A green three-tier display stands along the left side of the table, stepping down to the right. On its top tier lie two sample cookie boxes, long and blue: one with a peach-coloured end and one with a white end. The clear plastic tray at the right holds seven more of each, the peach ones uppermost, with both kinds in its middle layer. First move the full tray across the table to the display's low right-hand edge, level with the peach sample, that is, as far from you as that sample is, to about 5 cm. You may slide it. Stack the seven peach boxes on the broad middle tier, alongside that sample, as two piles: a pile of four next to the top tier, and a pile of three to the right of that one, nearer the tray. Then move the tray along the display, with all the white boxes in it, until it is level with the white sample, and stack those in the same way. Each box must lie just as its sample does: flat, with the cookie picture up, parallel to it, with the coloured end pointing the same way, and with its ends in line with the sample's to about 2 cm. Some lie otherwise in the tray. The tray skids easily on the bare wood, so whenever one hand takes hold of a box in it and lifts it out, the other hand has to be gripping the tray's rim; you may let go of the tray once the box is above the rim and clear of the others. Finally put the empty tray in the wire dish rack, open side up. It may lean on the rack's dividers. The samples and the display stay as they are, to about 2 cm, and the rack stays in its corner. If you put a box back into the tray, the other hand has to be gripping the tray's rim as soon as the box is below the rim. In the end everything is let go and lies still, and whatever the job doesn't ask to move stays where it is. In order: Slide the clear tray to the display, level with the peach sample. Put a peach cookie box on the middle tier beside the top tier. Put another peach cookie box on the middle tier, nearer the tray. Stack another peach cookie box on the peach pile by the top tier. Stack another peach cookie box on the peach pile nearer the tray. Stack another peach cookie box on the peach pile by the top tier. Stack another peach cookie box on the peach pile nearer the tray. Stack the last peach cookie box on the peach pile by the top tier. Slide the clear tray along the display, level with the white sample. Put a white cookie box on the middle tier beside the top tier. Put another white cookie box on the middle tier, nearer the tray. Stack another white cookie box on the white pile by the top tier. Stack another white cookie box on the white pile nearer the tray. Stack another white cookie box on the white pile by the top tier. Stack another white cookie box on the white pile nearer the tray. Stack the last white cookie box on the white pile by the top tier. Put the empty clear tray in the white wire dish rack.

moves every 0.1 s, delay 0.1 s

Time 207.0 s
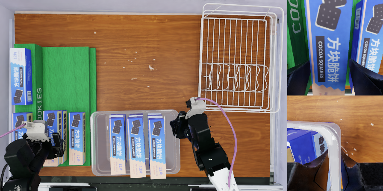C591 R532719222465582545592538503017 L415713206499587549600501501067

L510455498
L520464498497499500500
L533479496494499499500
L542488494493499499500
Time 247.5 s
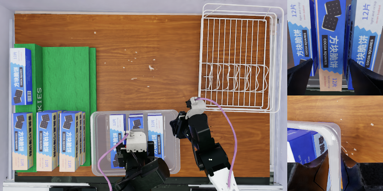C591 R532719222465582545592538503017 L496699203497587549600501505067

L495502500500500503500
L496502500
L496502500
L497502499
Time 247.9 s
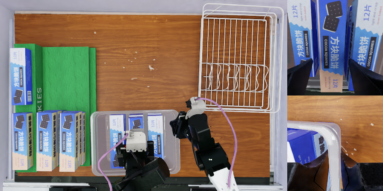C591 R532719222465582545592538503017 L496699203496587550600501505067

L497502499
L498502499
L498502499
L498501499
hold
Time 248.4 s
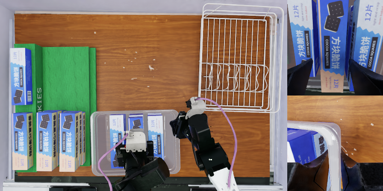C591 R532719222465582545592538503017 L495699203495587549600502505067

hold
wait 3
L503507501
L504513502
L505522502
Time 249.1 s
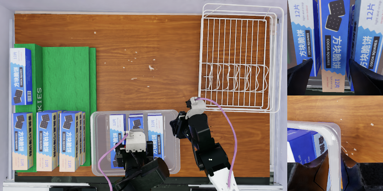C591 R532719222465582545592538503017 L494700202494587549600504505067

L507528504
L507526504
L505526503
L501523502
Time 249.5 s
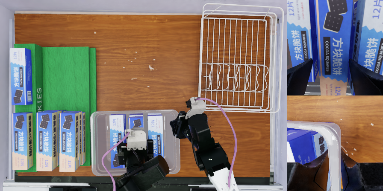C591 R532719222465582545592538503017 L494709202493588548600506504067

L504513504502500497500
L505505505502500497460
L505500505502500497460
L504497504502500497460
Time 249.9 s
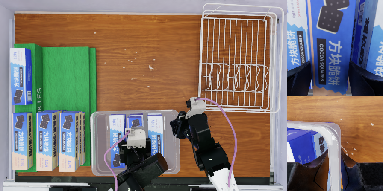C591 R532719222465582545592538503017 L494713201493588548600506504052

L505498503502499497460
L505498503502499497460
L505497503501499497460
L502487503501499497490
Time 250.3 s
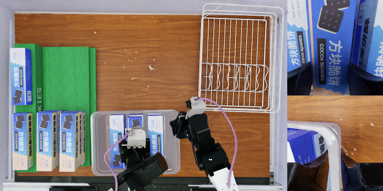C591 R532719222465582545592538503017 L494713201493588548600506504052

L500476501501499497490
L492466501501500497490
L484456502
L470457502
L460457501501501498490
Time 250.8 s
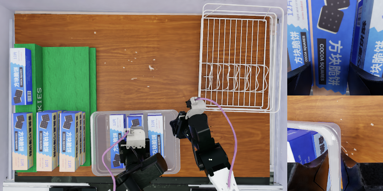C591 R532719222465582545592538503017 L492707203493587549600505505052

L456460498
L455465495500504499490
L454472493498504501490
L455476492497505502490
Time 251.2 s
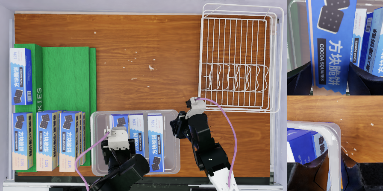C591 R532719222465582545592538503017 L479696205495586552600502506052

L456476493497505502490
L456476492497505502490
L456476492498505501490
L456477492498505501490
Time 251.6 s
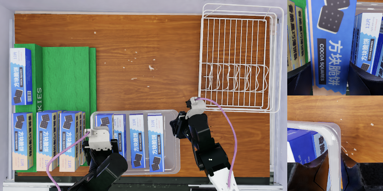C591 R532719222465582545592538503017 L466690206493586551600505505052

L457479493498504500490
L457481493498505500490
L457484494498505499490
L458486494498505499490
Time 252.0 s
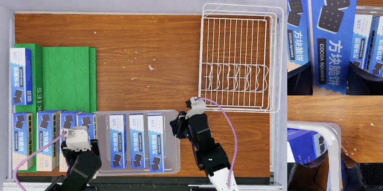C591 R532719222465582545592538503017 L452685207492586550600506506052

L458489494498505498490
L460492494498506498490
L460494494498507498490
L462495494498507498490
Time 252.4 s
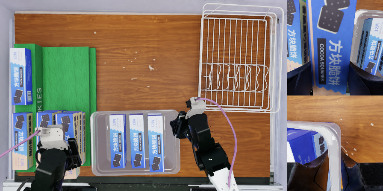C591 R532719222465582545592538503017 L436683208491587549600506508052

L463495494499508497490
L467495495500508497490
L479495495500508496490
L485495496501509496490
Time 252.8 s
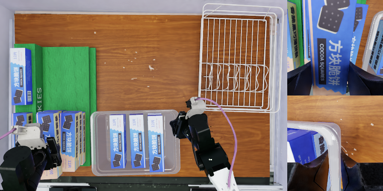C591 R532719222465582545592538503017 L422683208490588547599506509052

L490495497502509496490
L490495498502508496490
L490495499502506496490
L495495499502506496490
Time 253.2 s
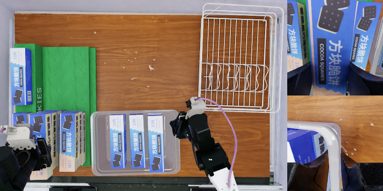C591 R532719222465582545592538503017 L416683207493588546600506505052

L499497500502505496490
L501499500502505496490
L501502500502504496490
L500503501502504496490
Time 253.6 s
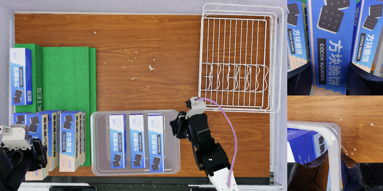C591 R532719222465582545592538503017 L414684206494589546600505503052

L501502502503504496490
L503498504505503496490
L505496505505503496490
L506494504505503497490
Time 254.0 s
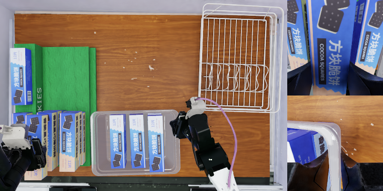C591 R532719222465582545592538503017 L413687206495590544600504503052

L505492504505503497490
L505492504505503497490
L506492504505502497490
L505492503505502497490
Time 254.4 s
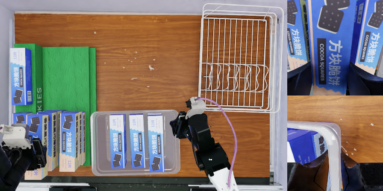C591 R532719222465582545592538503017 L413687206496589545600503501052

L504493502504501498490
L502495502503501499490
L501497502
L500499502
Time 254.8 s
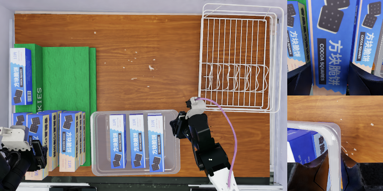C591 R532719222465582545592538503017 L414685207499588548600501500052

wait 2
L498505501500498501490
L498511501499497502490
L498516500499497502490
L499520497498497501490
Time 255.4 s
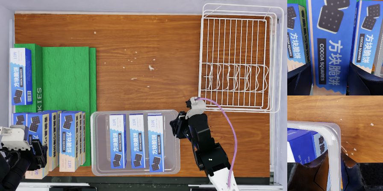C591 R532719222465582545592538503017 L414686207498587549600502500052

L499517496499497501490
L499513497500497501490
L499508498500497501516
L499505498500497501516
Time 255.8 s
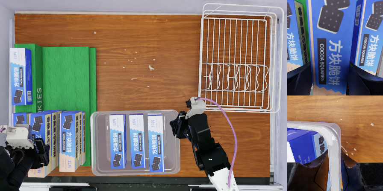C591 R532719222465582545592538503017 L414690207498587548600502501052

L499504498499497501516
L499505496498497501500
L499507495497497501500
L499507495497497501500
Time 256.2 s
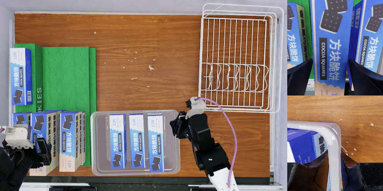C591 R532719222465582545592538503017 L414690208497586550600503502067

L500507495497498500500
L501494493
L503481492
L502466491
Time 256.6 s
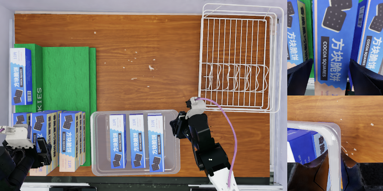C591 R532719222465582545592538503017 L413690206496588548600503504067

L502454492
L514461492497501502500
L527475491493502503500
L540494487489502504500
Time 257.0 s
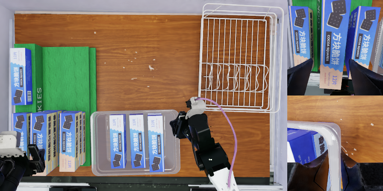C591 R532719222465582545592538503017 L417675206494584553600505502067

L542502485489500505500
L538508484490497506500
L535511484491495507500
L529520484492494507500
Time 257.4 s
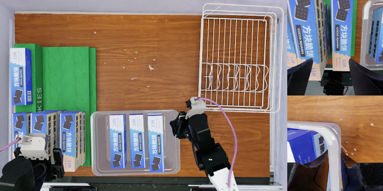C591 R532719222465582545592538503017 L432676202494588548599509495067

L524529483492493507500
L521533481492492509477
L523530480494492510477
L528522484498493512482
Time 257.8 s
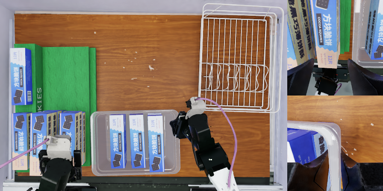C591 R532719222465582545592538503017 L442684197488590542599515496046

L529522486499493513500
L527527488498493512500
L523531488498492510500
L512537487499492505500
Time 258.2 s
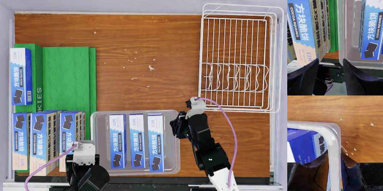C591 R532719222465582545592538503017 L454691192482589541597522496045

L506540487500493500500
L499543491501495498500
L498538496503496496500
L501525500504498495500
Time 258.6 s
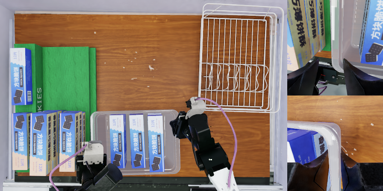C591 R532719222465582545592538503017 L454705187478590539597523501045

L502522502503499496500
L501519502
L499520500
L498517499
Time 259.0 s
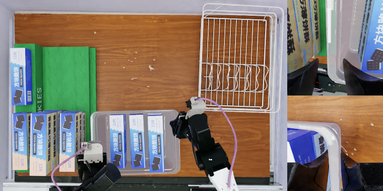C591 R532719222465582545592538503017 L454712187481589541598520502045

L499513499
L498510498
L497509498
L496509497
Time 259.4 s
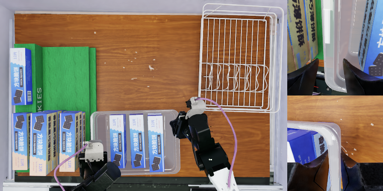C591 R532719222465582545592538503017 L455715187482589542598519502045

L495510496
L495510496
L496507496
L497504497
